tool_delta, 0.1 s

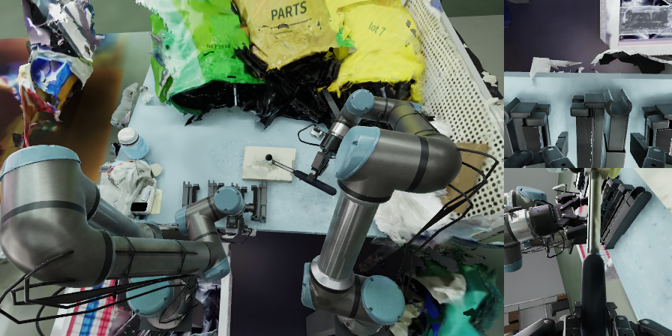R 202 890 506, -53 40 -75, 31 91 26, 29. L -62 1013 450, 2 94 33, -100 0 5, 70. Camera 1038, 0 85 53, 100 0 0

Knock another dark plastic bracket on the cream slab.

R500500500500500500471 L502501505500500501460
